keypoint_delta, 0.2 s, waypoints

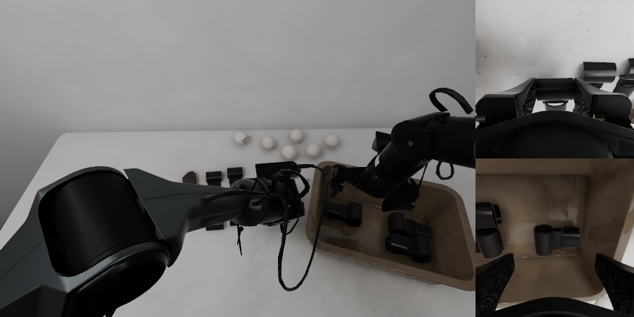R 245 475 306, -3 98 19, -95 -8 29, 99. L 50 541 308, -3 91 41, -100 0 -8, 42. Camera 586, -1 75 66, 100 2 0

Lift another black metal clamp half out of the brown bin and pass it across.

R495512505512497497503505499 L499506500505500501496500500
